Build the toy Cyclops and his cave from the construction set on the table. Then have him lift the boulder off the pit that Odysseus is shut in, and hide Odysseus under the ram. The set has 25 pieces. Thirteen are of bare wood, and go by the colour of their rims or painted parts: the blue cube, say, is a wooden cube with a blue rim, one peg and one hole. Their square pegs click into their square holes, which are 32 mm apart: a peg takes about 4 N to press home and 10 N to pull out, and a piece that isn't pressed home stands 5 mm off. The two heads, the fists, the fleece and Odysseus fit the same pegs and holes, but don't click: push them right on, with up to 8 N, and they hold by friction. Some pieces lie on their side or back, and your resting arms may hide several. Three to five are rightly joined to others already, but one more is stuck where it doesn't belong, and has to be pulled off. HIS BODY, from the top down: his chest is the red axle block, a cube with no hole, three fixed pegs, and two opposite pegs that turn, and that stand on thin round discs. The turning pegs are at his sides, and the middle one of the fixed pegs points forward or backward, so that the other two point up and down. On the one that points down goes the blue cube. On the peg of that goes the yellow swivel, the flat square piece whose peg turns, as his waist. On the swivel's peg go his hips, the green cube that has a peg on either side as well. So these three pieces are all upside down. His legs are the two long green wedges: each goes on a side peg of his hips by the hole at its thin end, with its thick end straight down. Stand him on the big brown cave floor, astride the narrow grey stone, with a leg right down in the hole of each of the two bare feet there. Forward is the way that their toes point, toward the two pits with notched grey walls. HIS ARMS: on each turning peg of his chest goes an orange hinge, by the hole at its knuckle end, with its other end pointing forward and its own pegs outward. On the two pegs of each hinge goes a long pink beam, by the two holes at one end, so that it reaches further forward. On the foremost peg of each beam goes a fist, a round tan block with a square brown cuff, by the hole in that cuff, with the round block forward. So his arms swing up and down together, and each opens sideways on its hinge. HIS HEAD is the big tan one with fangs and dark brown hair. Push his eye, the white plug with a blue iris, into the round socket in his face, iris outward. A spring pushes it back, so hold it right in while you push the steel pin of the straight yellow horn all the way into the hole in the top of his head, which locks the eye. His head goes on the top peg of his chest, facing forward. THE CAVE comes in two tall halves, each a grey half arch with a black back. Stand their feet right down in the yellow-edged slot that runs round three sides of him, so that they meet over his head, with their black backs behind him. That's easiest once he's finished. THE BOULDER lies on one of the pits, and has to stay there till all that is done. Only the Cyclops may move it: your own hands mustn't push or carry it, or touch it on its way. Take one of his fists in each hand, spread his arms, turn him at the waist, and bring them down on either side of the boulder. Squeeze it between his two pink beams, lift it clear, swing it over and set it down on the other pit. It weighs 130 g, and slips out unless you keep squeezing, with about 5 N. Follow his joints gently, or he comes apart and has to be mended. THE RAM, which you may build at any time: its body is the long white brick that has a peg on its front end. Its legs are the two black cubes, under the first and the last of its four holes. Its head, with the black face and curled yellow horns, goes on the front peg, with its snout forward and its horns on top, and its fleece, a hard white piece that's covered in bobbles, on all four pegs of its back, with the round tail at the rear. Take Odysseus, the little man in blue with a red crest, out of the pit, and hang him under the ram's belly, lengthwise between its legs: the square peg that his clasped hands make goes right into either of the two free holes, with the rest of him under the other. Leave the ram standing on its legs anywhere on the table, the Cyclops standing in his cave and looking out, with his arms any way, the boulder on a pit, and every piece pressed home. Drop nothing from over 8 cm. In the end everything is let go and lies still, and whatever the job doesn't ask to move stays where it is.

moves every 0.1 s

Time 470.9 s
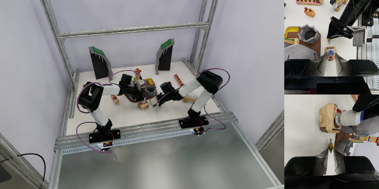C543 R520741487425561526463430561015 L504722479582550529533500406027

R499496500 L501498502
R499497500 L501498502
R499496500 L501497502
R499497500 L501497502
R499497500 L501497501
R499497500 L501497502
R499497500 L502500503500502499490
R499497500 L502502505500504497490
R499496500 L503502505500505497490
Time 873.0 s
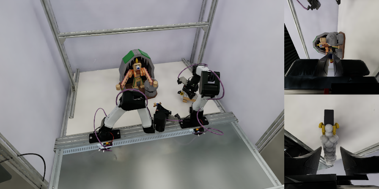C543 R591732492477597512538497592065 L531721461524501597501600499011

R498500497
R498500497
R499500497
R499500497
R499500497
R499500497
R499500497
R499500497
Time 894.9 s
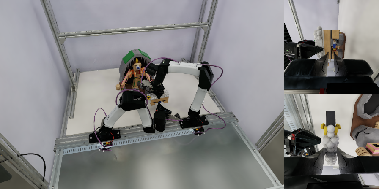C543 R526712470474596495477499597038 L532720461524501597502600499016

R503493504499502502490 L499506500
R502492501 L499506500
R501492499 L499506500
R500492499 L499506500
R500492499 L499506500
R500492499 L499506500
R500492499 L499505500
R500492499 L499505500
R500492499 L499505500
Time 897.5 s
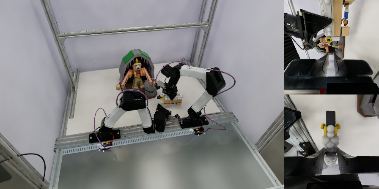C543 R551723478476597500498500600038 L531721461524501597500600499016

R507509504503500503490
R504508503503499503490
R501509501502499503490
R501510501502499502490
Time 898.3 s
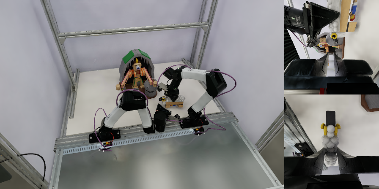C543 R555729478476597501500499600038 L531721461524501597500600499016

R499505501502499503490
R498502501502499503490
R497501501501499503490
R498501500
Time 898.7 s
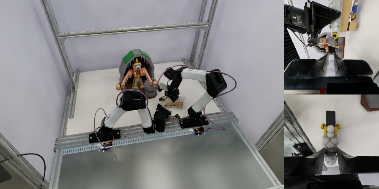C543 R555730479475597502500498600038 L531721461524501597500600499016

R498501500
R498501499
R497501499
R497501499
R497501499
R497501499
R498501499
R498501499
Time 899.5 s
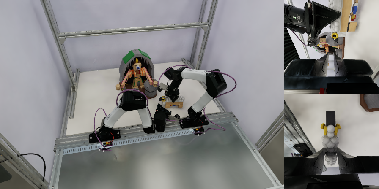C543 R555730479474597502500498600038 L531721461524501597500600499016

R499501499
hold
R499504499
R499506499
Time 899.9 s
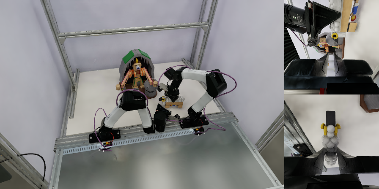C543 R555730479474596502500498600038 L531721461524501597500600499016

R499508498
R498508499
R498506500
R498503500
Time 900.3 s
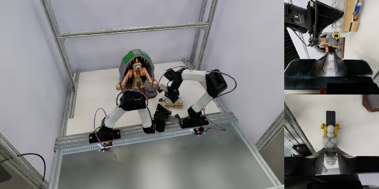C543 R555732478474596502500498600038 L531721461524501597500600499016

R498503501
R498503501
R498503501
R498503501
R498503501
R498503501
R498503501
R498502502
R499502502
R499502502
R499502502
R499501501501500500526
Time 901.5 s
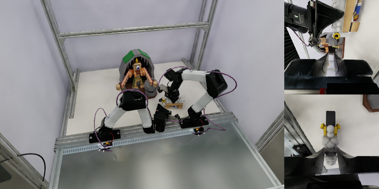C543 R555732478473596502500498600038 L531721461524501597500600499016

R499500501500500500526
R499500501500500500525
hold
R503499497
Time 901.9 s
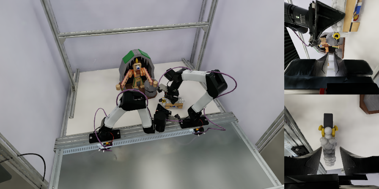C543 R554732479472596504500496600063 L531721461524501597500600499016

R503499497
R503499496
R503499496
R503499496
R504499496
R503499496
R503499496
R503499496
R504499496
R504499496
R504492496
R505486496
R507472496
R506458498
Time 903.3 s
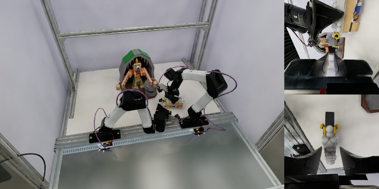C543 R554729479473596502499497600063 L531721461524501597500600499016

R507446498
R511442496
R513459492498500498500
R513477490496500497500
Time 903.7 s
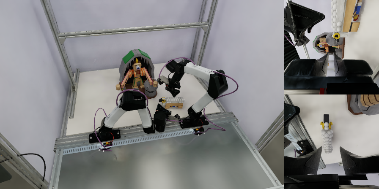C543 R554716481470595506500494600063 L531721461524501597500600499016

R511492488496500496500
R509494491496500497500
R506494494498500498500
R505494496
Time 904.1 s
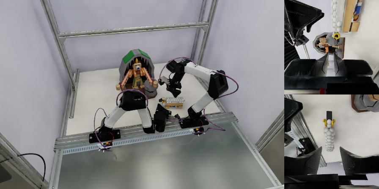C543 R556715479472596503499496600063 L531721461524501597500600499016

R504493497
R504493497
R504493497
R504493497
R504493497
R503494498
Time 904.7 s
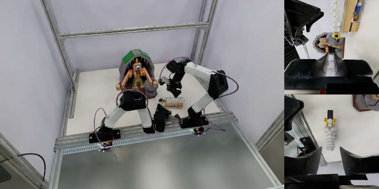C543 R556715479473596502499497600063 L531721461524501597500600499016

R502495499
R501497500
R501498500
R500498501
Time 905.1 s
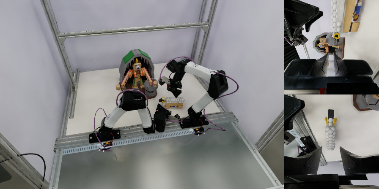C543 R557714478474596502499498600063 L531721461524501597500600499016

R500498501
R500498501
R500498501
R500498501
R500498501
R500498501
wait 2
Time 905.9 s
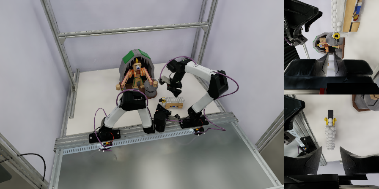C543 R557713478473596502499497600063 L531721461524501597500600499016

hold
hold
hold
hold
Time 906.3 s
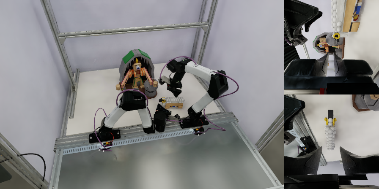C543 R557713478473596502499497600063 L531721461524501597500600499016

hold
hold
hold
hold
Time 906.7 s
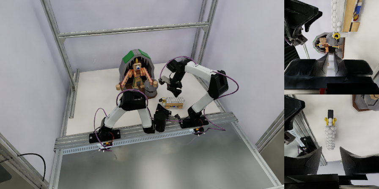C543 R557713478473596502499497600063 L531721461524501597500600499016

hold
hold
hold
hold
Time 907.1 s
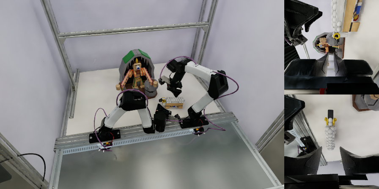C543 R557713478473596502499497600063 L531721461524501597500600499016

done
